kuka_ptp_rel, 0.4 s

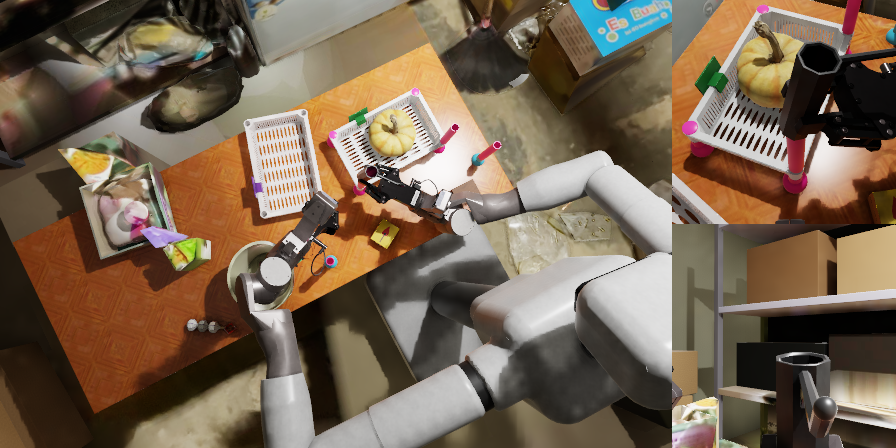R joints 44 11 -103 -74 26 -41 -53, 434 153 211, 72 60 34, 64 -77 -1, 28. L joints -6 86 18 -106 -53 15 -50, 407 253 236, 32 -72 -62, -91 -41 -1, 0. Camera 280 312 1258, 8 -4 -100, -46 -89 0

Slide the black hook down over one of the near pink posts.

R: PTP_REL {A1 3.57, A2 3.57, A3 0.03, A4 -9.98, A5 9.66, A6 11.70, A7 2.93}
R: GRIP(0.0)
